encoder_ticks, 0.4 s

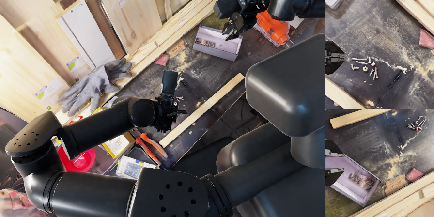R joints -55 -57 70 -119 -13 61 57, 415 -205 145, 4 26 -97, 99 -14 0, 20. L joints -68 54 -107 -128 112 33 55, 271 118 72, 23 -16 -96, -57 -82 0, 3. Camera 63 232 956, 24 -12 -96, -44 -90 0
1422,1402,2845,699,1896,2743,2696,20,1274,2660,829,593,3322,2419,2677,3

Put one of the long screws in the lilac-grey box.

1422,1402,2845,699,1896,2743,2696,18,1275,2668,841,596,3320,2437,2670,0
